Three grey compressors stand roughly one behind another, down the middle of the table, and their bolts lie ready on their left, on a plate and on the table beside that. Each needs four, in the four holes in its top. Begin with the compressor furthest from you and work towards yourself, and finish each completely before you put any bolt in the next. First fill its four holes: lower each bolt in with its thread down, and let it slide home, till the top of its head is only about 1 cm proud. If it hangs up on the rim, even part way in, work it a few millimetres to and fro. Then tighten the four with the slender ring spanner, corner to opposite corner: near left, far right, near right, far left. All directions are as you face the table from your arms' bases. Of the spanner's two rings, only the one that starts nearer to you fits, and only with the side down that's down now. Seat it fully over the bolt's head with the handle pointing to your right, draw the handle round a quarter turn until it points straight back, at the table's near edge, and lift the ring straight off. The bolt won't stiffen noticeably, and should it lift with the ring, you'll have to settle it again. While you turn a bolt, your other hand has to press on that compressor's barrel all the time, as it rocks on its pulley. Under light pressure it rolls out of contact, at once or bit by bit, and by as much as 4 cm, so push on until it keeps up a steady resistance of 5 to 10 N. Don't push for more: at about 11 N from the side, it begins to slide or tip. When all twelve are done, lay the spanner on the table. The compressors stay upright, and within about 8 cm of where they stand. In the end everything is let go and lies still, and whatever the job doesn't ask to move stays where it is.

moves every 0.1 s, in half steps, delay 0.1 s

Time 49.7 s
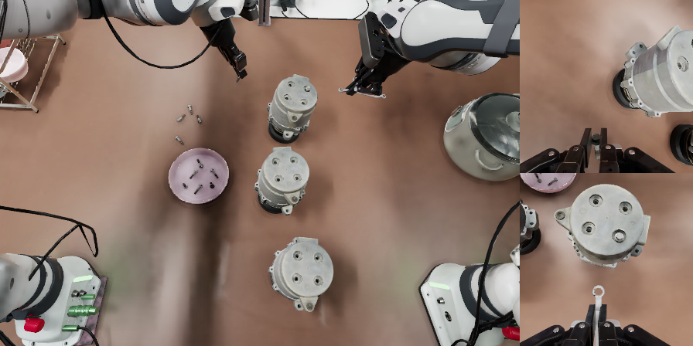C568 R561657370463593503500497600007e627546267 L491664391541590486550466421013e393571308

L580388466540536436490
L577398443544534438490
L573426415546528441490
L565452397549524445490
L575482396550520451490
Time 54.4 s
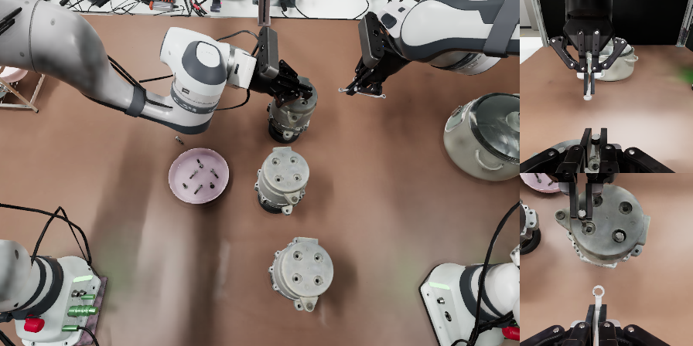C568 R561657370463593503500497600007e627546267 L534653364591542499499499400013e382584320

L497516510
L498514508
L498514508
L498512508
L498512508
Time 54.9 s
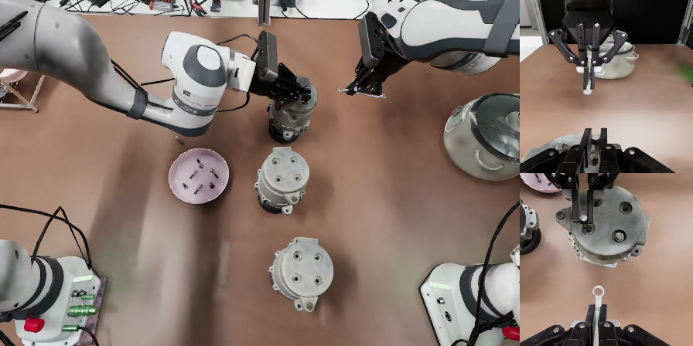C568 R561657370463593503500497600007e627546267 L534655364591542499499499400013e381586322

L498512508
L496514507
L494520506
L494524506
L493528508
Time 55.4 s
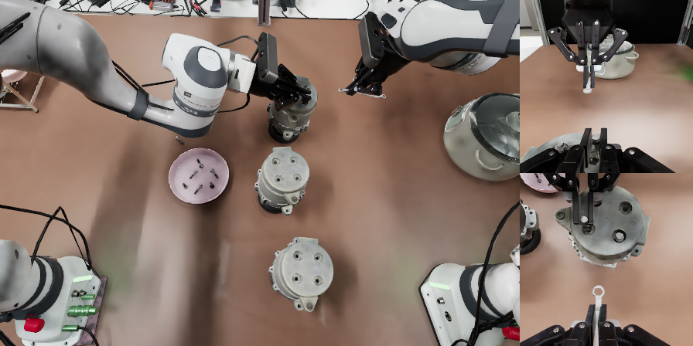C568 R561657370463593503500497600007e627546267 L534656365591541499499500400013e381588322

L491528507
L492522505
L494512506
L494506506
L494502506
